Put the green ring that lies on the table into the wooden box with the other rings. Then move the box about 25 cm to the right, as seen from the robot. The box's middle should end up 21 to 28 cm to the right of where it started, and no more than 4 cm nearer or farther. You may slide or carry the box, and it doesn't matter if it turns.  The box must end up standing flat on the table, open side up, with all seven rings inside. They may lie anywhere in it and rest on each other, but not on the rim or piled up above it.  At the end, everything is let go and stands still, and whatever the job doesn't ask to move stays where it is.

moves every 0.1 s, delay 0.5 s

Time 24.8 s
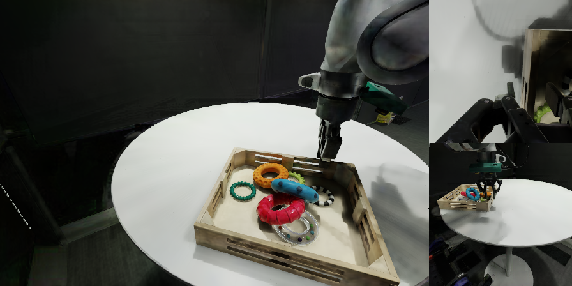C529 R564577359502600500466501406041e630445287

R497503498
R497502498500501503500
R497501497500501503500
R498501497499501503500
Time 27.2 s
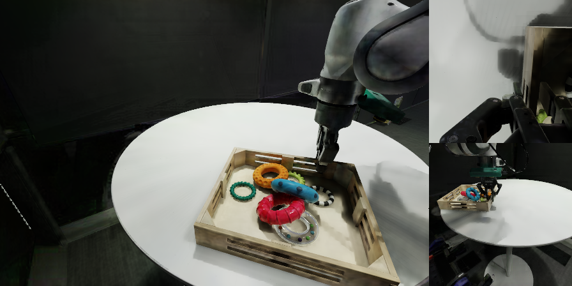C529 R563580359500600499466499406022e629446288

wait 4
R506498502
R510496505
R519496510
R526495515
R535494520
R541494524
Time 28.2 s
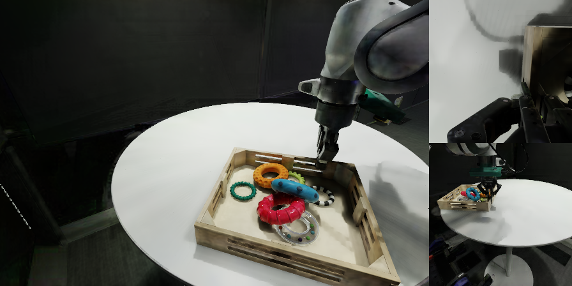C529 R564580359500600500465499406010e629446288

R531494519
R531494520
R532495521
R529495520
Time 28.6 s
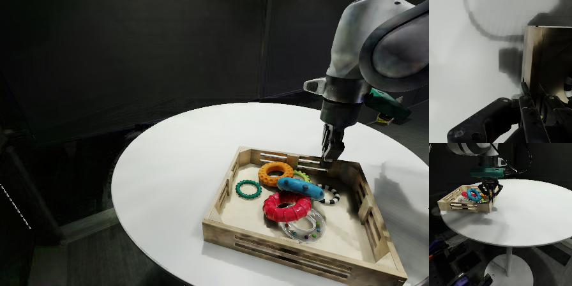C529 R568580360500600499465499406010e631445288

R534495523
R537494525
R532494523
R534494524
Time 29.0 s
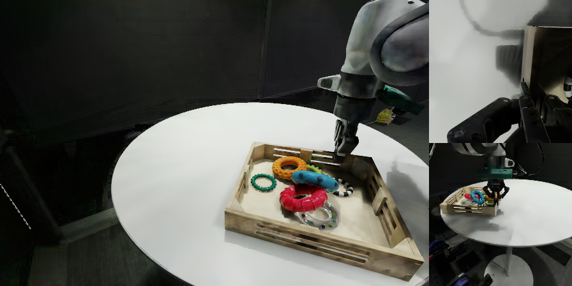C529 R579580366500600498465498406010e635444289

R536495525
R531495522
R534495524
R534495524
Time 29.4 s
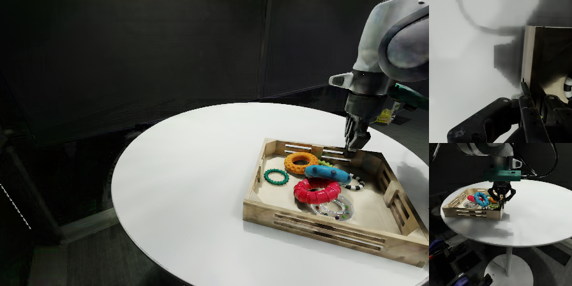C529 R589580371500600498465498406010e637444290

R531495523
R528495522
R523496521
R519496520
